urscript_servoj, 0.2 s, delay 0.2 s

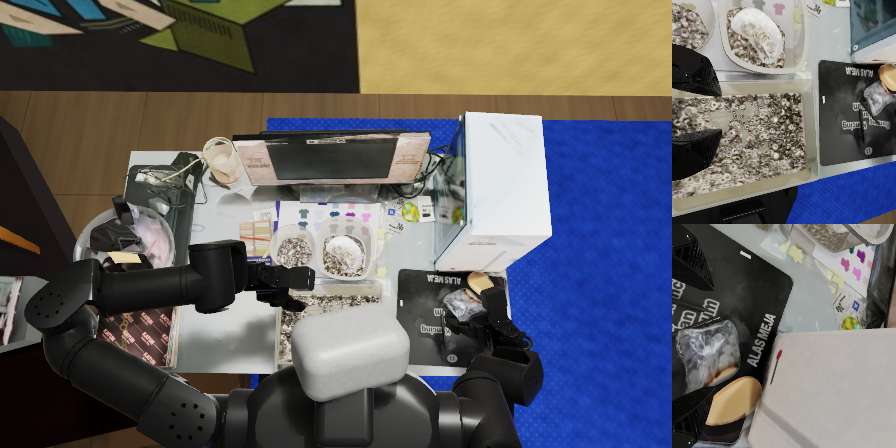R joints 37 -9 -20 -150 23 66 55, 269 -326 106, 54 18 -82, 31 -95 0, 92. L joints -90 66 -99 -145 58 55 -22, 270 91 198, -2 -46 -89, -100 6 -1, 33. Camera 56 12 1381, 32 0 -95, 1 -100 0
servoj([0.6458, -0.1514, -0.3456, -2.6198, 0.4082, 1.1591, 0.9580]) # right
rq_move(0) # right
servoj([-1.5754, 1.1536, -1.7286, -2.5347, 1.0154, 0.9646, -0.3847]) # left
rq_move(164) # left

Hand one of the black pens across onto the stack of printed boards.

servoj([-1.5333, 1.3869, -1.6413, -2.6844, 1.2097, 0.9598, -0.2192]) # left
rq_move(167) # left
